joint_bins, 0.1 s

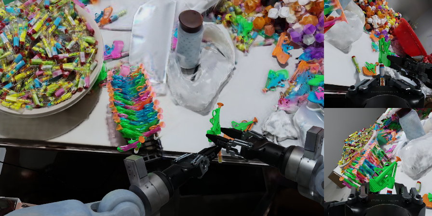R joints 22 31 -77 94 110 -7 -23, 563 -65 105, 43 84 -32, 60 -53 -59, 57. L joints -2 -46 63 -109 -114 -16 -16, 538 -71 73, 67 -68 -30, -32 -62 71, 10. Camera 112 24 1093, 46 4 -89, 9 -100 0

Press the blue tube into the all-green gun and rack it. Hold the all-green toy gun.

128 128 128 128 128 128 128 39 128 128 128 128 128 128 128 0
